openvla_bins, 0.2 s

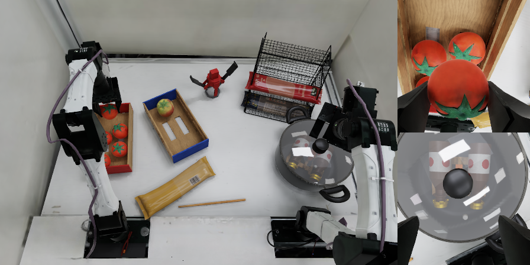R 397 20 809, 27 -4 96, 88 41 -23, 87. L -324 -81 979, -4 41 91, 96 -23 14, 58. Camera 951, 1 -49 -87

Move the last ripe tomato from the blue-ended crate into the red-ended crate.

128 128 128 128 128 128 254 124 128 131 128 127 128 154
